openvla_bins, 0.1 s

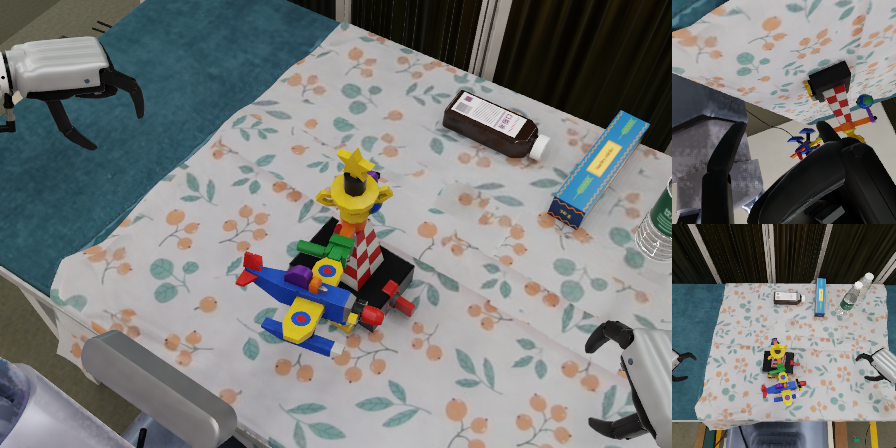R 258 157 689, -59 21 78, 8 -94 32, 62, tips -36 54 130, -37 134 138, -33 84 80, -50 84 71, -68 90 65. L -282 -125 886, 55 79 25, 80 -59 9, 62, tips 47 50 130, 50 130 139, 39 83 79, 54 84 68, 70 91 59. Camera 822, 0 -57 -82

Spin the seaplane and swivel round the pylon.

done
